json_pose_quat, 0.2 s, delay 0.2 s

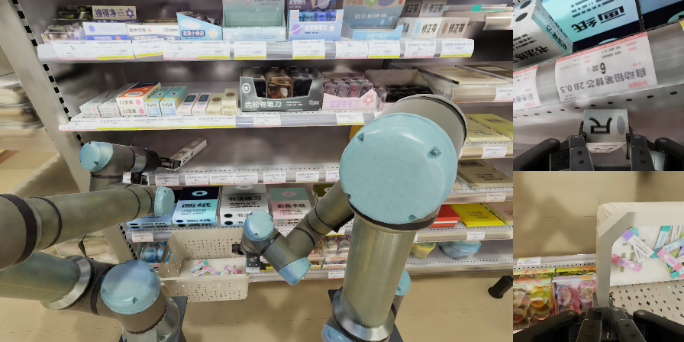R 210 26 590, 40 11 -91, 0 99 12, 4. L 438 299 843, 77 -34 -55, 40 92 0, 37. Camera -329 15 1316, 83 -3 -56, -4 -100 -1
{"right": {"position": [0.210, 0.026, 0.590], "rotation": [0.204, 0.014, 0.977, 0.059], "gripper": 0.004}, "left": {"position": [0.438, 0.299, 0.843], "rotation": [0.466, 0.179, 0.861, -0.100], "gripper": 0.037}}

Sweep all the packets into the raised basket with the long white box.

{"right": {"position": [0.207, 0.033, 0.583], "rotation": [0.206, 0.015, 0.977, 0.059], "gripper": 0.000}, "left": {"position": [0.439, 0.309, 0.843], "rotation": [0.466, 0.175, 0.862, -0.097], "gripper": 0.000}}
